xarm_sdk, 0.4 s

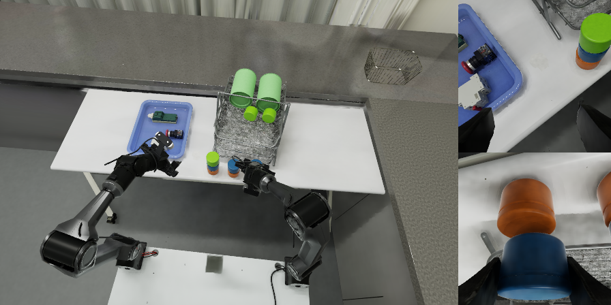R 365 -131 82, 59 -11 -80, 22 98 3, 51. L 308 194 203, 59 -25 -77, -56 -81 -17, 74. Camera -142 -44 1011, 52 3 -85, 9 -100 2
right.set_servo_cartesian([365.1, -131.1, 82.5, 177.9, 36.6, 166.2])
right.set_gripper_position(431)
left.set_servo_cartesian([307.9, 193.7, 202.5, -167.7, -38.5, -42.0])
left.set_gripper_position(626)

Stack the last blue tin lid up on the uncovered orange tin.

right.set_servo_cartesian([360.8, -135.7, 69.4, 179.5, 35.2, 166.5])
right.set_gripper_position(345)
left.set_servo_cartesian([308.0, 193.7, 202.6, -167.7, -38.5, -42.0])
left.set_gripper_position(630)
